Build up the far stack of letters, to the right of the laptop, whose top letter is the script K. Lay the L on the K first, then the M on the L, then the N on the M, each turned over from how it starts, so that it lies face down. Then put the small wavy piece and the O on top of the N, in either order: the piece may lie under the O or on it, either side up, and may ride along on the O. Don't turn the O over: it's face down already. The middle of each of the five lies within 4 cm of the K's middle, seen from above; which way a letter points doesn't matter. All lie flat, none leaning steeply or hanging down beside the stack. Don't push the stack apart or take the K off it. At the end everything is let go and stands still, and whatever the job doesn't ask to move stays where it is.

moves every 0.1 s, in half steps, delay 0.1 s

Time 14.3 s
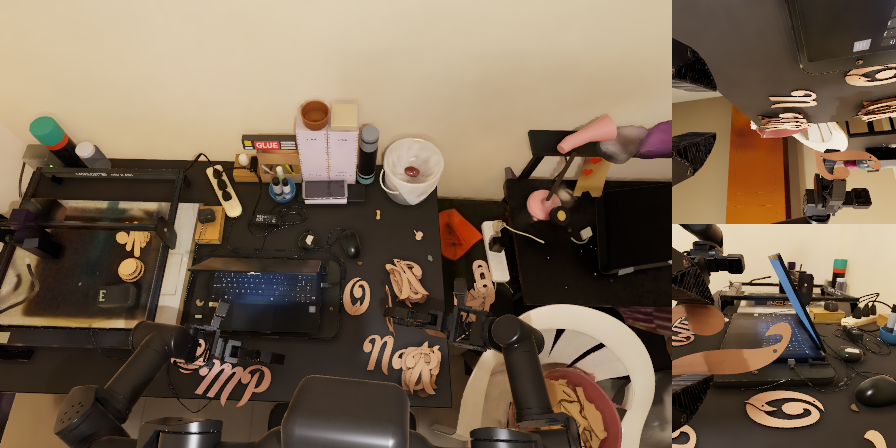C564 R534797324411537526538593497061e598738241 L461803294592537488535407487037e387721249

R528516545501498480490 L440514491507504516500
R531512556503498480490 L430516488507504520500
R531510556503498478490 L432516489507506522495
R533514556501496476490 L431516486507508524495
R526508545503498482490e510476545 L444512491507506518500
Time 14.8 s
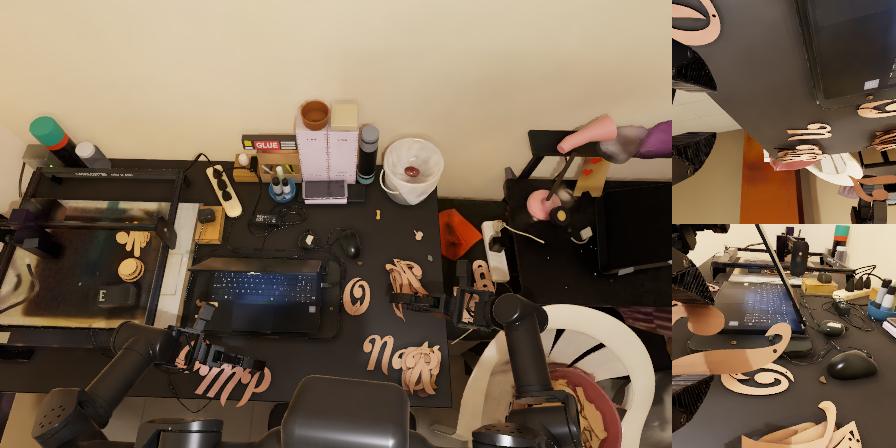C564 R541801335418552524553585499061e599735252 L446807291584552486549415480035e382714247

R524508545503498480490e508476542 L446510493507506520500
R532520546501496472490 L436516489509508526500
R531514554504496470490 L430514490510508531500
R523512551504496470490 L438514489511508529500
R520518541502496470490 L446512489511510529500
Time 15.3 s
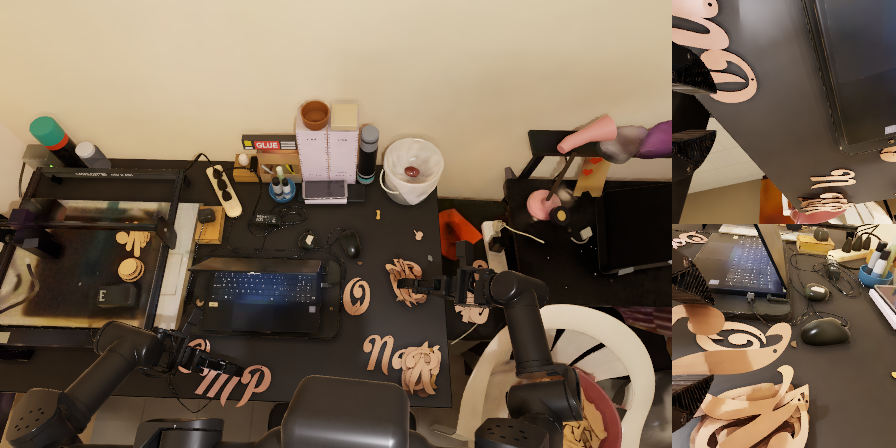C564 R549805347431568524571571502061e599730263 L430812288569571486565430470032e377705245

R516520539502496470490 L448514489510510531500
R512524533504496470490 L456516492511508529500e491478490
R509524526503496472490 L462518492509508528500e495486490
R505526518503496472490e487494521 L468520492509508528495
R505526518503496472490e487494519 L472520497511510529495
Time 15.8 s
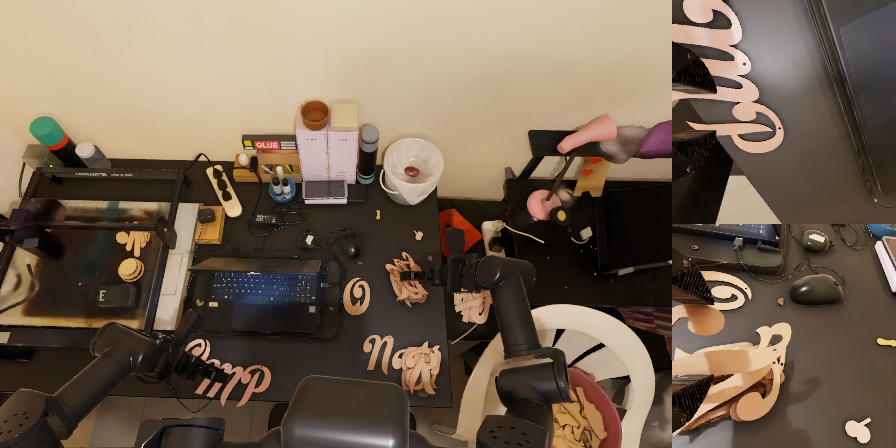C564 R553811354451584523587549505061e594729270 L419817286547588488578453459032e374699243

R505528510502494470490 L478522497509510528500
R503524510502494470490 L482524495509510528500
R494522506502494470490 L492524500511508527500
R496520504504496470490 L496522498511508529500
R492518502503496478490 L500522496509510528500
